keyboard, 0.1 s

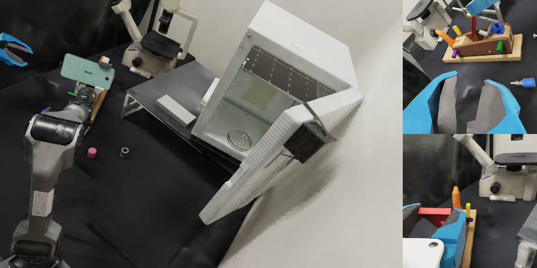R -164 680 900, -3 18 98, 100 6 2, 49. L -384 667 850, 74 47 47, 24 48 -85, 30. Camera 867, 26 66 71, 93 -37 0

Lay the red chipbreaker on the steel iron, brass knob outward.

R> f2 w2 j1 x16
